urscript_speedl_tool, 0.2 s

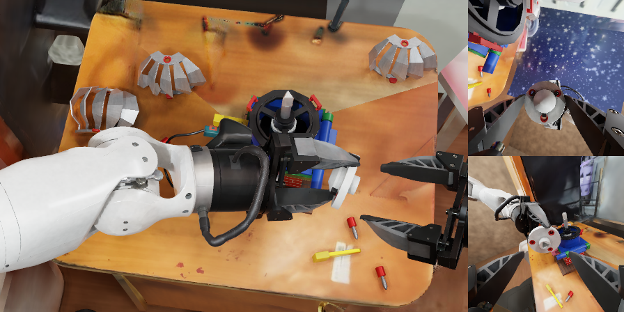R 176 726 252, -89 32 32, 41 28 87, 81. L 123 722 273, 97 20 11, 17 -96 24, 68. Camera 924, 0 92 39, 100 0 0

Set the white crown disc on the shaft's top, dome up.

speedl(in_tool([0.003, -0.002, 0.004, 0.01, 0.00, 0.00]), a=5) # right
rq_move(2) # right
speedl(in_tool([0.021, 0.046, -0.023, 0.37, 0.17, 0.19]), a=5) # left
rq_move(77) # left
